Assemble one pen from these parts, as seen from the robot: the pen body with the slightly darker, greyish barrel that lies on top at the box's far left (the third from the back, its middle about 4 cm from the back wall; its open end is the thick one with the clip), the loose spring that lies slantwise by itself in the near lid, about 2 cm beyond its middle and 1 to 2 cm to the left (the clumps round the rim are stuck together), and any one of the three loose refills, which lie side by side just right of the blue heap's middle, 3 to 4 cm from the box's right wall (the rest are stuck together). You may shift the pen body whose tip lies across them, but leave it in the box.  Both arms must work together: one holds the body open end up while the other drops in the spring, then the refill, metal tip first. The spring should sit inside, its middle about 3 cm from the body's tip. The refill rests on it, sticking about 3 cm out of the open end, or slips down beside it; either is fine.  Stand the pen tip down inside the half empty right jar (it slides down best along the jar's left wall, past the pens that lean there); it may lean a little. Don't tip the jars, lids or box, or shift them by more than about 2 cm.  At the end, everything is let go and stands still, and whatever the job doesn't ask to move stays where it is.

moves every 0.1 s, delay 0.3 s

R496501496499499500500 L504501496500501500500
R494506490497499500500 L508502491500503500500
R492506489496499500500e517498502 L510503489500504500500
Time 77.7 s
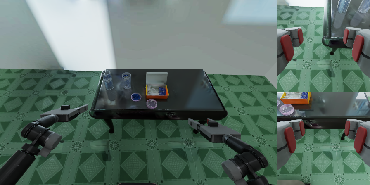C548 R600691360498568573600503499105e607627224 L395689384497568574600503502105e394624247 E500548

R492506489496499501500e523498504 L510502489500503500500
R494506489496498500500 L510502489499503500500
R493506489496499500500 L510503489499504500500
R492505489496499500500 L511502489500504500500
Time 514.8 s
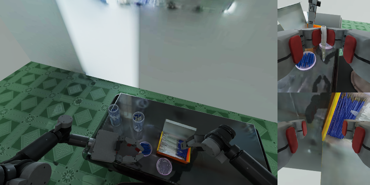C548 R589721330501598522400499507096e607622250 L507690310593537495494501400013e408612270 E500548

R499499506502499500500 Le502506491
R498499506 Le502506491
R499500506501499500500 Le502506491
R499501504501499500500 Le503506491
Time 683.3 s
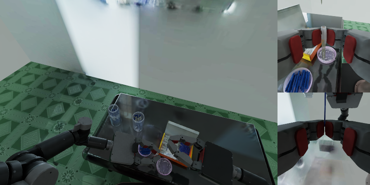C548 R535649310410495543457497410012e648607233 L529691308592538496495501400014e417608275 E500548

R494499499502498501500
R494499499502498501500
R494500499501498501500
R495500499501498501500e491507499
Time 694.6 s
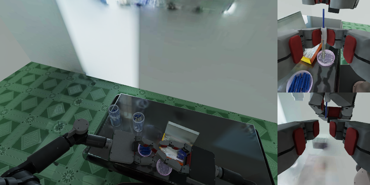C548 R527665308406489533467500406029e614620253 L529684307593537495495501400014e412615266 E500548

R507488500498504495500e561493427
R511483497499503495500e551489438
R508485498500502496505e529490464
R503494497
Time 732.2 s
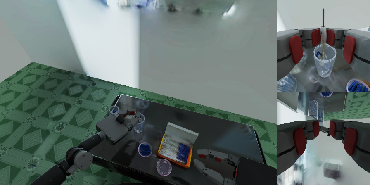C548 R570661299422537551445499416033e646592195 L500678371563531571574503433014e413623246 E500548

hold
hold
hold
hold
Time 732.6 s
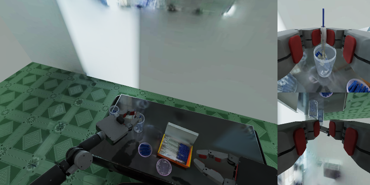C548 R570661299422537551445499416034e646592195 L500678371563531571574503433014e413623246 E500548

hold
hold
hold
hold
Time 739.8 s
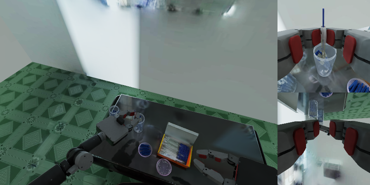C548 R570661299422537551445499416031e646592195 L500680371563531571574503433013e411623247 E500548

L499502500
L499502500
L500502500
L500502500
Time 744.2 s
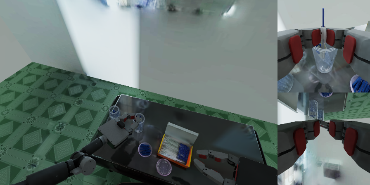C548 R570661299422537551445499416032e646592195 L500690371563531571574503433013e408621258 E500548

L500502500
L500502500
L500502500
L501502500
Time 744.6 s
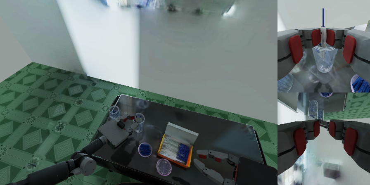C548 R570661299422537551445499416032e646592195 L500691371563531571574503433013e408620259 E500548

L501502500
L500502500
L500500500
hold
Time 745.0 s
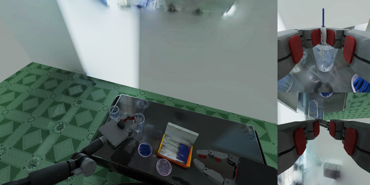C548 R570661299422537551445499416030e646592195 L499692371563531571574503433013e408620260 E500548

hold
hold
hold
hold
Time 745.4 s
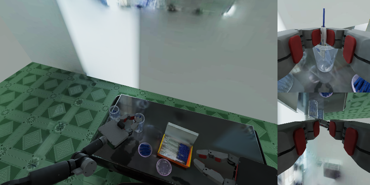C548 R570661299422537551445499416030e646592195 L500692371563531571574503433013e408620260 E500548

hold
hold
hold
hold
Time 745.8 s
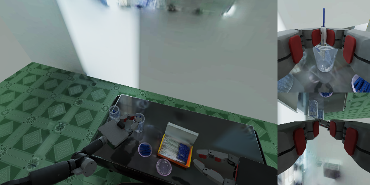C548 R570661299422537551445499416030e646592195 L500692371563531571574503433013e408620260 E500548

hold
hold
hold
hold
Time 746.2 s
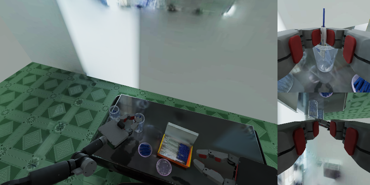C548 R570661299422537551445499416030e646592195 L500692371563531571574503433013e408620260 E500548

hold
hold
hold
hold
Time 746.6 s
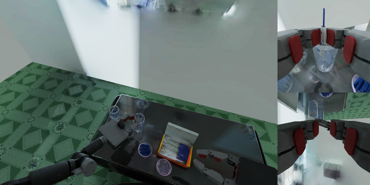C548 R570661299422537551445499416033e646592195 L500692371563531571574503433013e408620260 E500548

hold
hold
hold
hold
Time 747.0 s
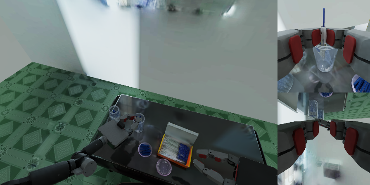C548 R570661299422537551445499416033e646592195 L500692371563531571574503433013e408620260 E500548

hold
hold
hold
hold
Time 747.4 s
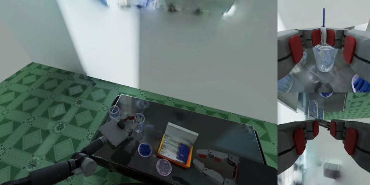C548 R570661299422537551445499416034e646592195 L500692371563531571574503433013e408620260 E500548

hold
hold
hold
hold
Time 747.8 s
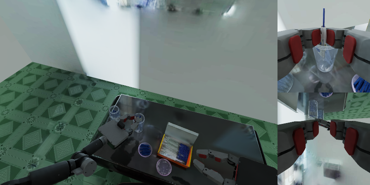C548 R570661299422537551445499416034e646592195 L500692371563531571574503433013e408620260 E500548

hold
hold
hold
hold
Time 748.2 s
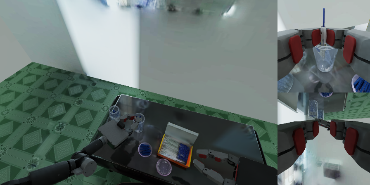C548 R570661299422537551445499416034e646592195 L500692371563531571574503433013e408620260 E500548

hold
hold
hold
hold
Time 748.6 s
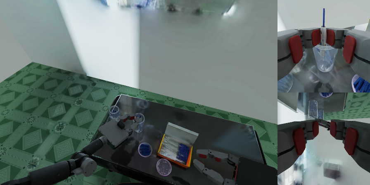C548 R570661299422537551445499416034e646592195 L500692371563531571574503433013e408620260 E500548

hold
hold
hold
hold
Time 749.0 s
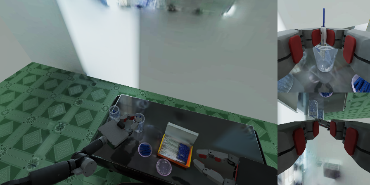C548 R570661299422537551445499416034e646592195 L500692371563531571574503433013e408620260 E500548

hold
hold
hold
hold
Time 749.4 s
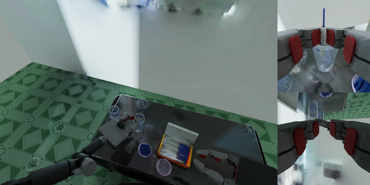C548 R570661299422537551445499416033e646592195 L500692371563531571574503433013e408620260 E500548

hold
hold
hold
hold
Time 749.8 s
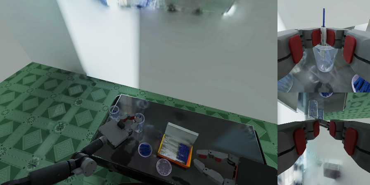C548 R570661299422537551445499416034e646592195 L500692371563531571574503433013e408620260 E500548

hold
hold
hold
hold
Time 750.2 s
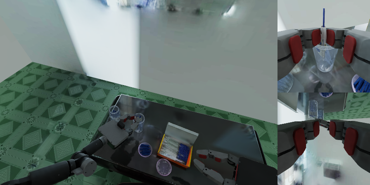C548 R570661299422537551445499416034e646592195 L500692371563531571574503433013e408620260 E500548

hold
hold
hold
hold
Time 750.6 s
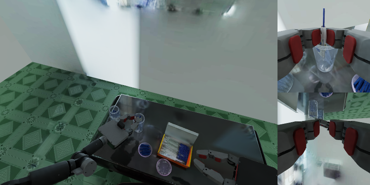C548 R570661299422537551445499416034e646592195 L500692371563531571574503433013e408620260 E500548

hold
hold
hold
hold
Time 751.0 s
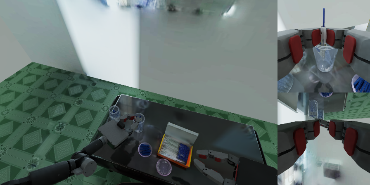C548 R570661299422537551445499416033e646592195 L500692371563531571574503433013e408620260 E500548

hold
hold
hold
hold
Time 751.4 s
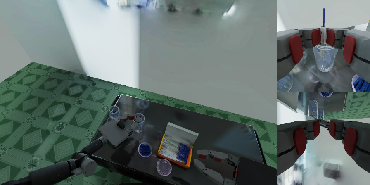C548 R570661299422537551445499416031e646592195 L500692371563531571574503433013e408620260 E500548

hold
hold
hold
hold
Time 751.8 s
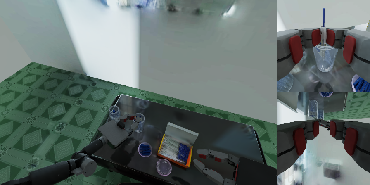C548 R570661299422537551445499416030e646592195 L500692371563531571574503433013e408620260 E500548

hold
hold
hold
hold
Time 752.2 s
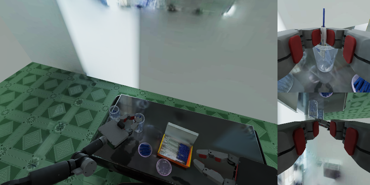C548 R570661299422537551445499416031e646592195 L500692371563531571574503433013e408620260 E500548

hold
hold
hold
hold
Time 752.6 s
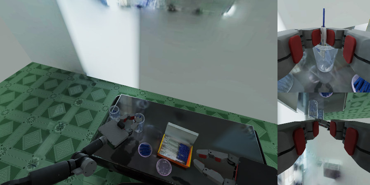C548 R570661299422537551445499416032e646592195 L500692371563531571574503433013e408620260 E500548

L500500500500500500507
L500500500500500500507
hold
hold
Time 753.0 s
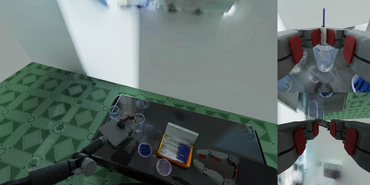C548 R570661299422537551445499416033e646592195 L500692371563531571574503433018e408620260 E500548

hold
hold
hold
hold
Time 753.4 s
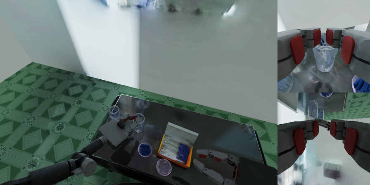C548 R570661299422537551445499416034e646592195 L500692371563531571574503433019e408620260 E500548

hold
hold
hold
hold
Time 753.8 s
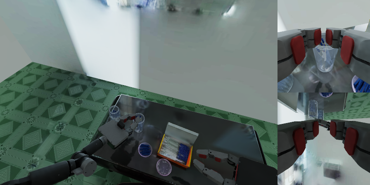C548 R570661299422537551445499416034e646592195 L500692371563531571574503433018e408620260 E500548

hold
hold
hold
hold
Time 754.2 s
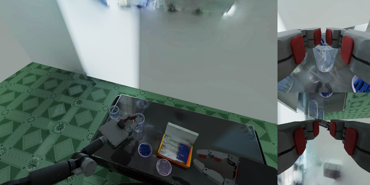C548 R570661299422537551445499416034e646592195 L500692371563531571574503433019e408620260 E500548

hold
hold
hold
hold
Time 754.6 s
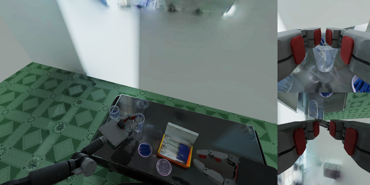C548 R570661299422537551445499416034e646592195 L500692371563531571574503433020e408620260 E500548

hold
hold
hold
hold
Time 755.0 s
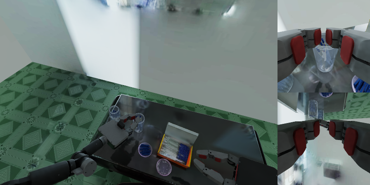C548 R570661299422537551445499416034e646592195 L500692371563531571574503433020e408620260 E500548

hold
hold
hold
hold
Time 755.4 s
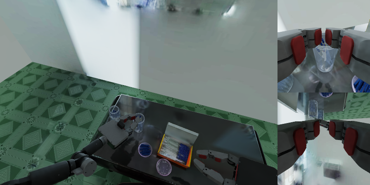C548 R570661299422537551445499416033e646592195 L500692371563531571574503433020e408620260 E500548

hold
hold
hold
hold
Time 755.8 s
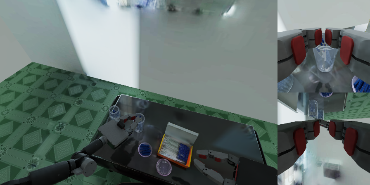C548 R570661299422537551445499416031e646592195 L500692371563531571574503433019e408620260 E500548

hold
hold
hold
hold
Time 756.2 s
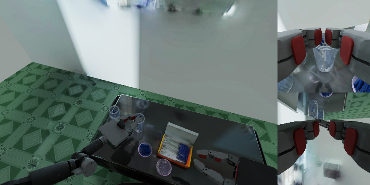C548 R570661299422537551445499416030e646592195 L500692371563531571574503433019e408620260 E500548

hold
hold
hold
hold
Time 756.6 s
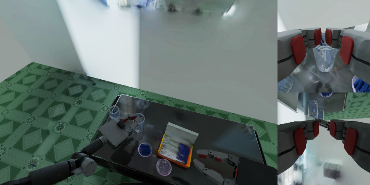C548 R570661299422537551445499416031e646592195 L500692371563531571574503433019e408620260 E500548

hold
hold
hold
hold
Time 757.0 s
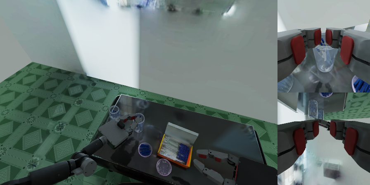C548 R570661299422537551445499416030e646592195 L500692371563531571574503433019e408620260 E500548

hold
hold
hold
hold
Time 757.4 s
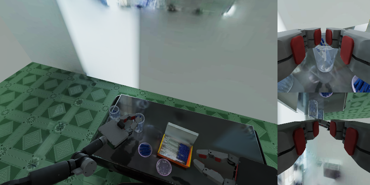C548 R570661299422537551445499416030e646592195 L500692371563531571574503433020e408620260 E500548

L500500500500500500505
hold
hold
hold
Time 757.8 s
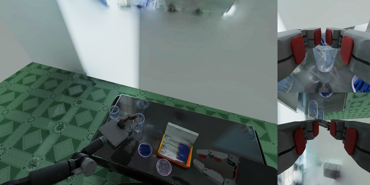C548 R570661299422537551445499416031e646592195 L500692371563531571574503433023e408620260 E500548

hold
hold
hold
hold
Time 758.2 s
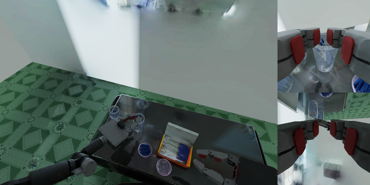C548 R570661299422537551445499416032e646592195 L499692371563531571574503433023e408620260 E500548

hold
hold
hold
hold
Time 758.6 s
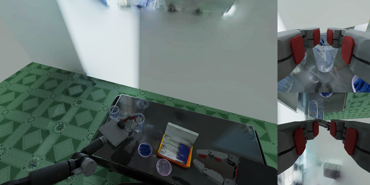C548 R570661299422537551445499416032e646592195 L499692371563531571574503433022e408620260 E500548

hold
hold
hold
hold
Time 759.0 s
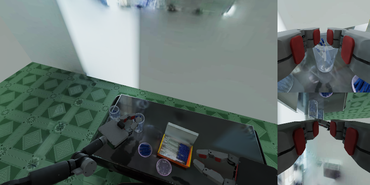C548 R570661299422537551445499416034e646592195 L499692371563531571574503433023e408620260 E500548

hold
hold
hold
hold
